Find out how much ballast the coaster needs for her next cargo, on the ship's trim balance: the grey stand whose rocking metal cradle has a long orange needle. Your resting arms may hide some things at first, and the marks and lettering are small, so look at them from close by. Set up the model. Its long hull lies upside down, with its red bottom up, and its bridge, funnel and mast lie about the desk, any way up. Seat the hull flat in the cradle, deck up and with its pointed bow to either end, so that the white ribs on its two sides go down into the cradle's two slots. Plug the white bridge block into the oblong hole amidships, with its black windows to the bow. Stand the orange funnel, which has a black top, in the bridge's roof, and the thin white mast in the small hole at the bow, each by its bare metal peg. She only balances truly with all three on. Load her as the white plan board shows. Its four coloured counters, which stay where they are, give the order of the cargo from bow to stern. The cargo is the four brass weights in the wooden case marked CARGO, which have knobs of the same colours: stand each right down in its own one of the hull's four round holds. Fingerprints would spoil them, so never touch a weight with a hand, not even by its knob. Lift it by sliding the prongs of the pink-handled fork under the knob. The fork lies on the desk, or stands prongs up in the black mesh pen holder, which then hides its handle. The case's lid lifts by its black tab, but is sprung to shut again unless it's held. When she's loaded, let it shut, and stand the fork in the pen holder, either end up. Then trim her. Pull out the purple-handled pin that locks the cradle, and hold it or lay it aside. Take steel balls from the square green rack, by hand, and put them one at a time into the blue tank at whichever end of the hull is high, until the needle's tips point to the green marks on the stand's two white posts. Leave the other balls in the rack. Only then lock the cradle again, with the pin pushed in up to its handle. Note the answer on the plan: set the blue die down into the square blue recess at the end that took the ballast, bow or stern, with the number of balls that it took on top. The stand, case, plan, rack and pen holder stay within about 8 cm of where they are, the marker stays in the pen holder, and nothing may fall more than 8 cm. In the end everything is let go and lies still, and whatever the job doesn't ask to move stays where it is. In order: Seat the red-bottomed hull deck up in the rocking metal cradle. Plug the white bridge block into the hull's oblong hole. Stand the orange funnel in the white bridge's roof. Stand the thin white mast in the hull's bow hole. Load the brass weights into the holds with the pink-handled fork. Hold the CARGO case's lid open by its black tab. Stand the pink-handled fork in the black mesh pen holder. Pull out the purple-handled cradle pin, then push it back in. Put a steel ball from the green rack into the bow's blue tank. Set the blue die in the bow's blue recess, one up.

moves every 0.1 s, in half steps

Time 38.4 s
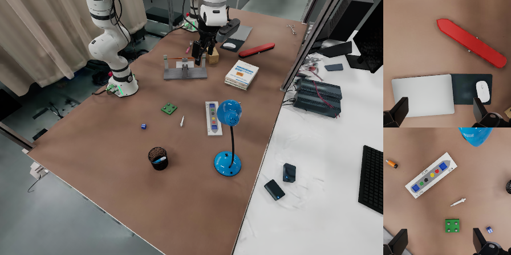C554 R511607416493600505441500419089e415551473 L637613652502600498449499414089e531546712

L501504479500490500500
L500508458500480500500
L500526430499462502500
L504542407499448502500
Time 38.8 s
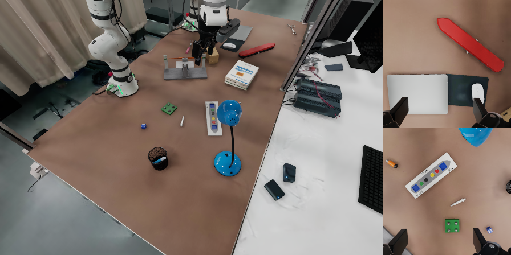C554 R511607416493600505441500419089e415551473 L636614649502600498456499410089e531547711

L510566397499438502500
L517582394501432503500
L518606396501428503500
L521622398502428501500
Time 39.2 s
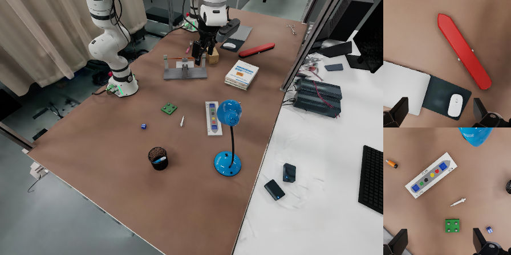C554 R511607416493600505441500419089e415551473 L635628634500600498491498400089e538550704

L520638405500432500500
L518650411501436498500
L517660421501444498500
L514666429503450499500
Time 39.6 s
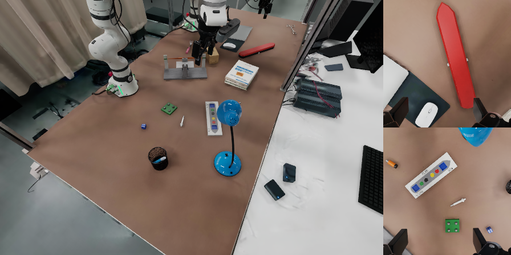C554 R511607416493600505441500419089e415551473 L636651621499600499522499403089e546556696

L513664440502458497500
L515658448502466497500
L513642459502474497500
L513626466502478497500
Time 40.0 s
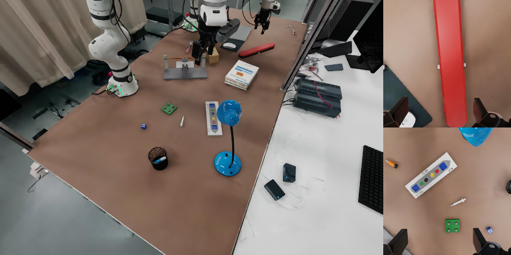C554 R511607416493600505441500419089e415551473 L636673614498600499537500407089e552563689

L515604471500484496500
L515588474501488494500
L515564479501492494500
L516548481500494496500
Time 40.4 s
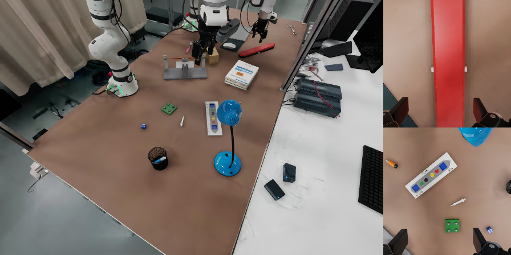C554 R511607416493600505441500419089e415551473 L635688612498600500543501410089e557569684

L516530484500496496500
L520520486500496496500
L520510486499496495500
L518506485499498495500
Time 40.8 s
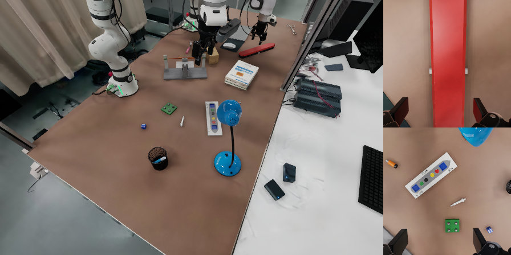C554 R511607416493600505441500419089e415551473 L635693611498600500544501410089e558571682

L517502487
L514500488
L514500488
L514500488
L514500488
L514500488
L514500488
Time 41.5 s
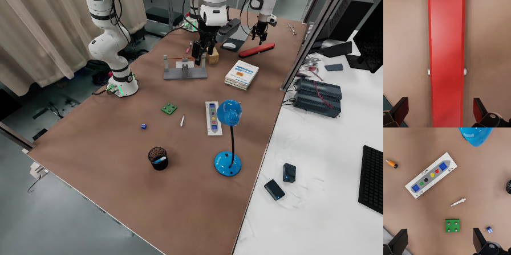C554 R511607416493600505441500419089e415551473 L636693610498600499544500410089e558571682

L512500491
L510502494
L507502497
L504502500
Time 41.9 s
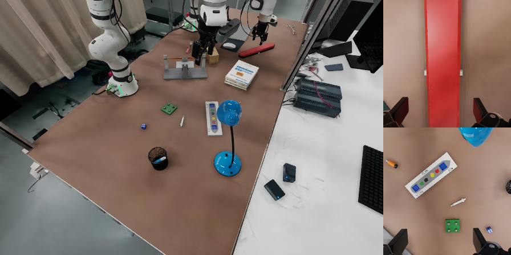C554 R511607416493600505441500419089e415551473 L637693609499600499545499410089e558572682

L504500500
hold
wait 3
L502518501
L500536500
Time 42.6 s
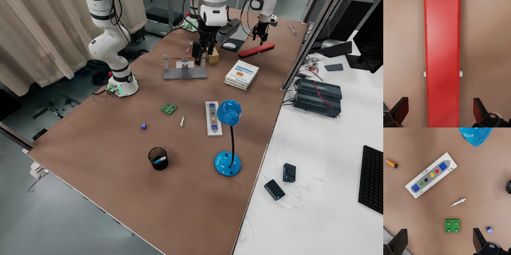C554 R511607416493600505441500419089e415551473 L637694609500600499545499411089e559573681

L498556499
L497570501
L497566501
L497556501
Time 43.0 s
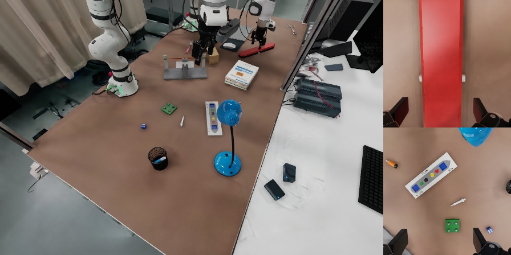C554 R511607416493600505441500419089e415551473 L637702609500600499545500411089e561576679

L500544500
L500536500
L501528498
L503524499
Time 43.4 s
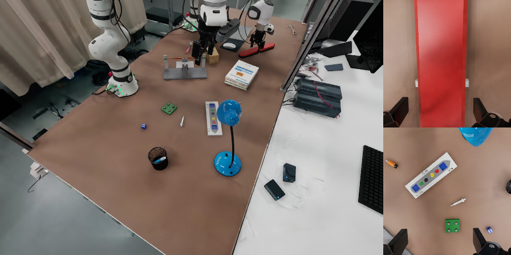C554 R511607416493600505441500419089e415551473 L637709610500600499545500410089e562579678

L503516499
L503508499
hold
hold
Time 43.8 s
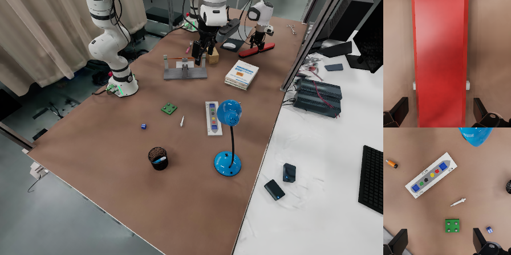C554 R511607416493600505441500419089e415551473 L637711609500600499545500410089e563580677

hold
L500498500500500500460
L500500500500500500460
L499500502500500500460
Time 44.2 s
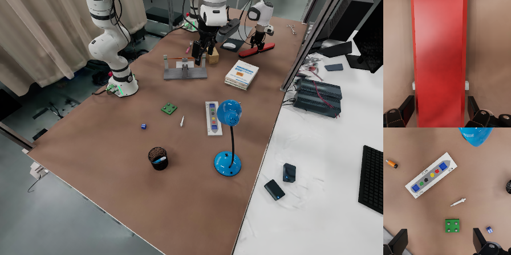C554 R511607416493600505441500419089e415551473 L637711609500600499545499411075e563580677

L499500502500500500460
L499500502500500500460
L499500502500500500460
L499500502500500500460
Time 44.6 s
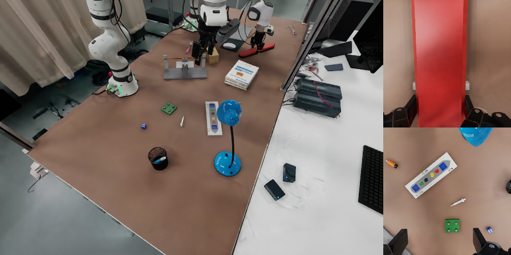C554 R511607416493600505441500419089e415551473 L637711609500600499545499411065e563580677

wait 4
L499480502
L499460502
L499438502
L497418501
L497414501
L492418505
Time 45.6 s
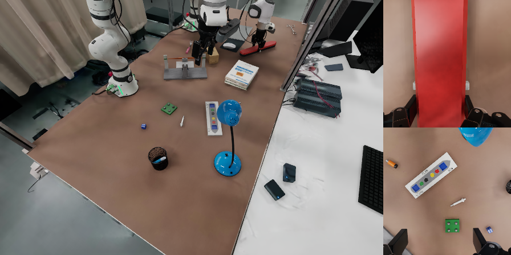C554 R511607416493600505441500419089e415551473 L638706609501600498545498411065e562578678

L490436506
L489454507
L488466509
L488472509
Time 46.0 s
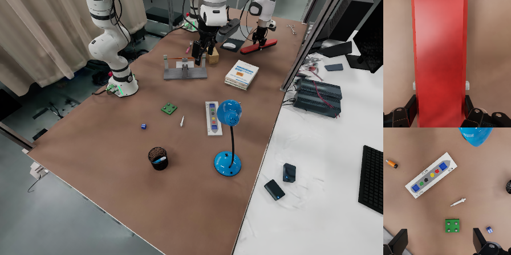C554 R511607416493600505441500419089e415551473 L639702608501600498545498411065e561576679

L488472509
L488472509
L489472507
L489472507
L492478505
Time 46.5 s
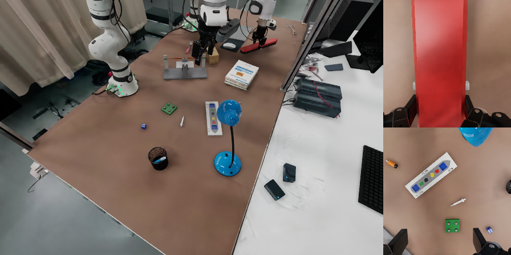C554 R511607416493600505441500419089e415551473 L638700609500600499545499410065e560575679

L492484505
L492490505
L492492505
L492492505
L492492505
L492492505
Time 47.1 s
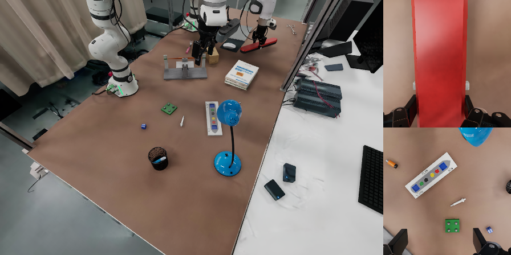C554 R511607416493600505441500419089e415551473 L638699609500600499545499410065e560575680

L493492503
L496494502
L497496501
hold
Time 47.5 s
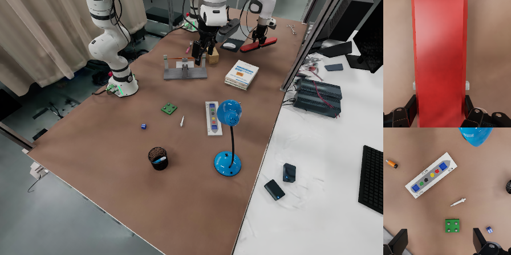C554 R511607416493600505441500419089e415551473 L637698609500600499545500410065e559574680

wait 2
R504500521505498496500 L495486492
R509500543511494493500 L491474488499496502490
R518504587528484480500 L479444473495494504490
R521504622543476467500 L468420460491490507490
R520508642555470454500 L451388438485484514490
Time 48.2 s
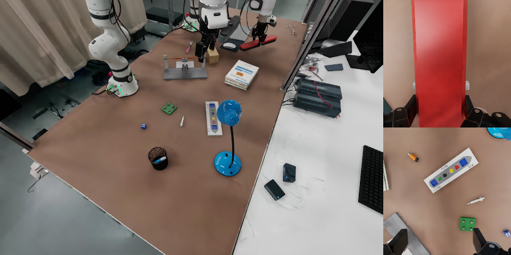C554 R515609428501598520448518416089e412550474 L634691606498600498547499412065e557571681

R513510650562466444500 L439366422482480519490
R510518648564466436500 L428358406476474525490
R506524646564468431500 L426356398474470529490
R509532645560472426500 L421366390470464535490
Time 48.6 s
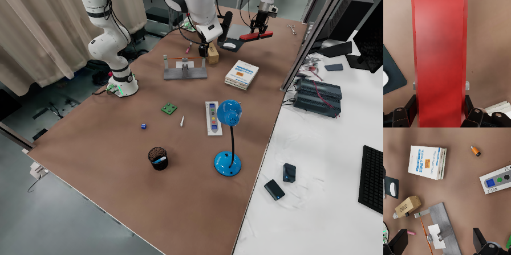C554 R520611451522581555475559423089e405547478 L622670594487598486559496419065e551565684

R511536646557476424500 L420374385468460542490
R517542652551482426500 L417384378469456549490
R519546656547486428500 L417390374467454555490
R524548652540490437500 L417396369469454560490
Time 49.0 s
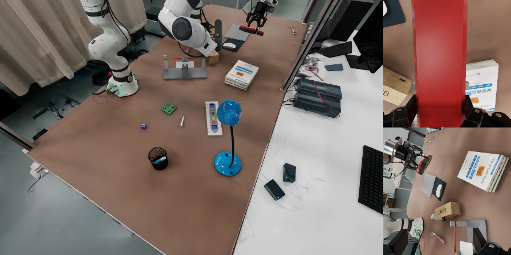C554 R524617474538549578509582444089e401546480 L606652577470589466576501435065e549562686

R528550645532494447500 L417400366468454565490
R528544624522498459500 L417408366471456571490
R530540606515500467500 L418416365472458574490
R527532579509502477500 L420426361474460578490
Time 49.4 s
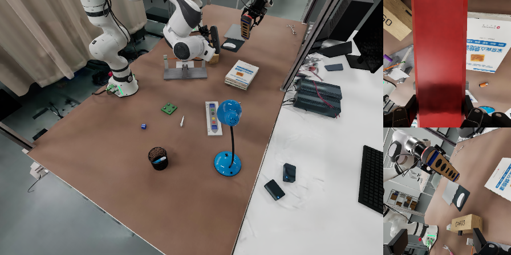C554 R527623492543531585527585455089e403546482 L592639561454573449584518449065e548562686

R526526562506502482500 L423434359475464581490
R522518541503504488500 L426440355478466584490
R519514527502504489500 L430444351479470585490
R513508513500504493500 L431450347480472588490
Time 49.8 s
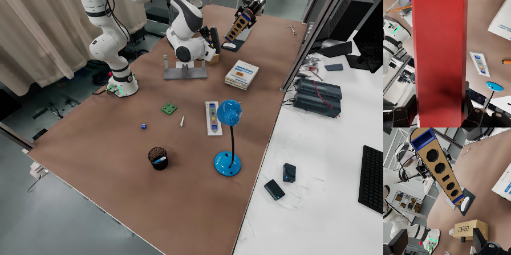C554 R529626501544525586532585458089e405547482 L572629541438541434576551460065e551566681

R510504503 L434454342482476589490
R509502501 L439462345483480583490
R508502498 L444468348486484578490
R507502500 L457474361488488567490
